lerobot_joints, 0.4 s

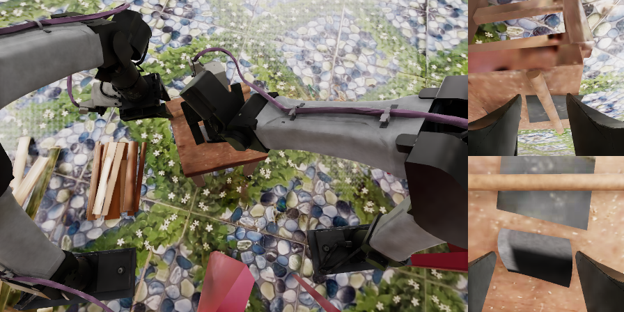R joints 50 111 67 -11 20 25, 321 1 295, 61 20 -77, 31 -95 0, 87. L joints -21 119 86 -55 4 -118, 373 127 297, 2 -8 -100, 99 13 1, 48. Camera 59 3 832, 30 -7 -95, -9 -99 4
{"right_j1.pos": 49.7, "right_j2.pos": 111.0, "right_j3.pos": 67.1, "right_j4.pos": -10.8, "right_j5.pos": 19.9, "right_j6.pos": 25.5, "right_grip.pos": 100, "left_j1.pos": -20.7, "left_j2.pos": 118.8, "left_j3.pos": 86.0, "left_j4.pos": -54.5, "left_j5.pos": 3.6, "left_j6.pos": -117.8, "left_grip.pos": 55}

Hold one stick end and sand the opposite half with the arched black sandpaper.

{"right_j1.pos": 49.6, "right_j2.pos": 111.8, "right_j3.pos": 66.0, "right_j4.pos": -9.6, "right_j5.pos": 19.9, "right_j6.pos": 25.5, "right_grip.pos": 100, "left_j1.pos": -21.6, "left_j2.pos": 119.1, "left_j3.pos": 84.3, "left_j4.pos": -53.0, "left_j5.pos": 3.8, "left_j6.pos": -118.2, "left_grip.pos": 54}
